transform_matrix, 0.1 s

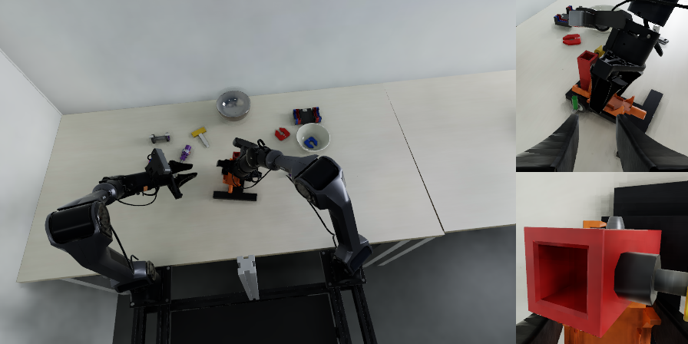R 355 28 46, 24 43 -87, -14 -87 -46, 63. L 316 158 163, 37 -81 -45, -92 -39 -5, 29. Camera -156 -33 998, 47 -3 -88, -9 -100 -1
right matrix: 0.961 -0.144 0.237 0.355 -0.236 -0.874 0.426 0.028 0.145 -0.465 -0.873 0.046; gripper: 0.063
left matrix: 0.136 -0.918 0.372 0.316 -0.427 -0.393 -0.815 0.158 0.894 -0.048 -0.445 0.163; gripper: 0.029

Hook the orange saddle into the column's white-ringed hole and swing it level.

right matrix: 0.961 -0.158 0.227 0.353 -0.229 -0.915 0.333 0.027 0.155 -0.372 -0.915 0.045; gripper: 0.023
left matrix: 0.136 -0.918 0.372 0.316 -0.427 -0.393 -0.814 0.158 0.894 -0.048 -0.446 0.163
